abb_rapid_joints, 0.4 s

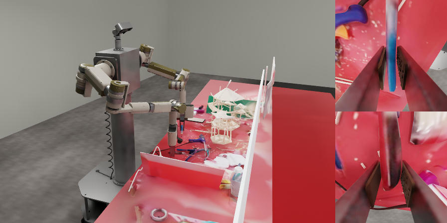R joints -16 55 -88 77 80 39, 450 -245 57, 0 1 -100, 27 -96 -1, 26. L joints 18 79 -93 -72 88 -9, 407 80 73, 0 0 -100, -96 -29 0, 14. Camera 938 -1679 866, -32 88 -34, 94 34 0
T_ROB_R: MoveAbsJ [-16.0,55.5,-88.0,77.4,80.4,38.8], vmax, fine, tool0;
T_ROB_R: g_MoveTo 26.3;
T_ROB_L: MoveAbsJ [18.2,78.7,-93.3,-71.8,87.6,-9.3], vmax, fine, tool0;
T_ROB_L: g_MoveTo 14.4;

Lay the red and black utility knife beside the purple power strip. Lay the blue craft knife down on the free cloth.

T_ROB_R: MoveAbsJ [-16.0,55.5,-88.1,77.4,80.4,38.9], vmax, fine, tool0;
T_ROB_R: g_MoveTo 0.0;
T_ROB_L: MoveAbsJ [20.1,97.0,-81.2,-69.7,89.2,19.3], vmax, fine, tool0;
T_ROB_L: g_MoveTo 0.0;
